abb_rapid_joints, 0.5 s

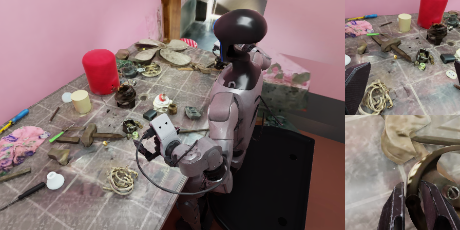R joints 15 -57 -40 5 30 62 34, 178 -455 76, 52 -19 -83, -25 -97 6, 16. L joints 13 46 93 -43 -37 81 -80, 165 284 260, 89 -37 -25, -37 -93 4, 82. Camera -98 658 769, 32 -65 -69, -89 -45 0
T_ROB_R: MoveAbsJ [15.1,-57.5,-40.1,5.4,29.9,62.0,34.2], vmax, fine, tool0;
T_ROB_R: g_MoveTo 16.0;
T_ROB_L: MoveAbsJ [13.3,45.7,93.0,-43.4,-36.8,81.3,-79.9], vmax, fine, tool0;
T_ROB_L: g_MoveTo 82.2;

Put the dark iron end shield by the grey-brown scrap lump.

T_ROB_R: MoveAbsJ [13.1,-54.2,-35.9,9.5,27.8,56.5,33.3], vmax, fine, tool0;
T_ROB_R: g_MoveTo 0.0;
